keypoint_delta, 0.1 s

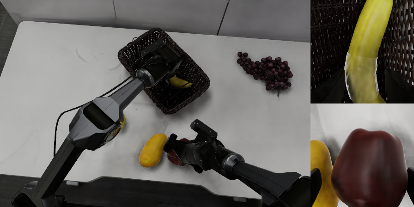R 77 893 192, -26 94 21, 82 33 -47, 96. L 48 896 471, 11 96 27, 82 -24 52, 44. Camera 937, 0 93 37, 100 0 0

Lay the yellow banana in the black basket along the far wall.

R502503498504504495498499501 L499489495505499501498502497
